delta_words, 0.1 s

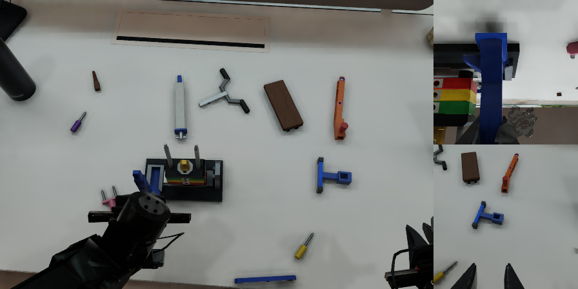R 295 555 120, -10 58 81, 99 0 12, 23. L -126 683 214, 2 71 70, -100 1 3, 16. Camera 765, 0 91 42, 100 0 0

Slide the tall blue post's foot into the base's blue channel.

R right 0 close 1 L away 7 tipaway 0 close 16
